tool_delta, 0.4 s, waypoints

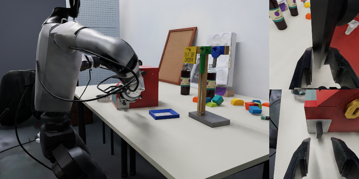R -35 202 830, -22 49 84, 97 0 25, 36. L 5 138 1121, 81 36 -46, -49 -2 -87, 24. Camera 259, 0 19 98, 100 1 0

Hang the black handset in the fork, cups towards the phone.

R500499510502500501494 L502507506500500500476
